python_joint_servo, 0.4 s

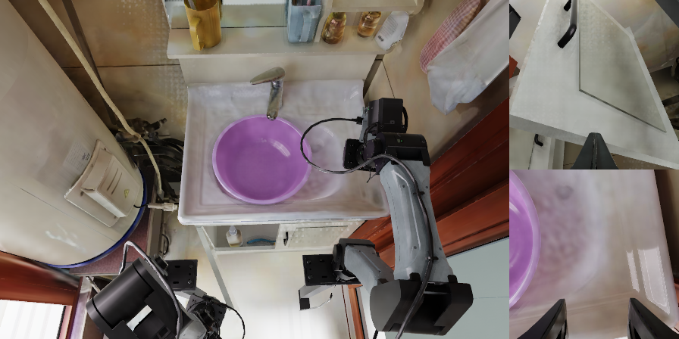R joints -5 59 60 -64 2 4, 237 -279 189, 44 -8 -89, -17 -99 0, 40. L joints -137 109 24 -17 -20 65, -62 112 -100, 38 -12 -92, 40 91 5, 0. Camera -124 -14 847, 46 -1 -89, -4 -100 -1
right.servo_j([-0.094, 1.037, 1.048, -1.118, 0.038, 0.064])
right.gripper.move(0.040)
left.servo_j([-2.388, 1.910, 0.422, -0.299, -0.355, 1.138])
left.gripper.move(0.000)

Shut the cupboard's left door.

right.gripper.move(0.041)
left.servo_j([-2.468, 2.188, 0.260, 0.150, -0.368, 1.164])
